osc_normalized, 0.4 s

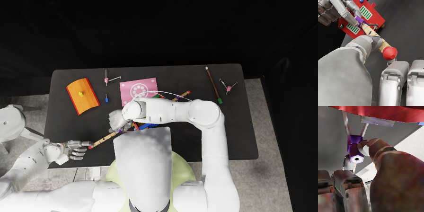R 322 163 116, -4 9 -99, -3 -100 -9, 16, tips -39 -80 197, -36 -102 195, -20 -74 103, 1 -77 96, 20 -84 87. L 251 295 97, -3 -100 -2, -2 2 -100, 13, tips -41 82 195, -40 103 195, -20 74 102, 0 76 96, 18 82 86. Camera 58 -20 1217, 33 -2 -94, -3 -100 1

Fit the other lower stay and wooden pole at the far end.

[0.000, 0.000, 0.000, 0.000, 0.000, 0.000, 1.00, 0.000, 0.000, 0.000, 0.000, 0.000, 0.000, 0.000, 0.000, 0.000, 0.000, 0.000, 0.000, 0.000, 0.000, 0.000, 0.012, -0.025, -0.001, 0.000, 0.000, 0.000, 1.00, 0.000, 0.000, 0.000, 0.000, 0.000, 0.000, 0.000, 0.000, 0.000, 0.000, 0.000, 0.000, 0.000, 0.000, 0.000]
